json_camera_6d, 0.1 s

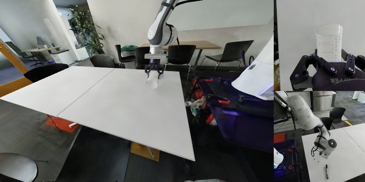R 132 -101 656, -2 93 36, -94 -14 30, 77. Camera 404, -8 -79 -61
{"arm": {"position": [0.132, -0.101, 0.656], "rotation": [-0.333, 0.331, -0.883, -0.942, -0.141, 0.303], "gripper": 0.077}}

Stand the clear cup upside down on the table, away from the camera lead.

{"arm": {"position": [0.123, -0.120, 0.635], "rotation": [-0.336, 0.549, -0.766, -0.940, -0.146, 0.308], "gripper": 0.037}}
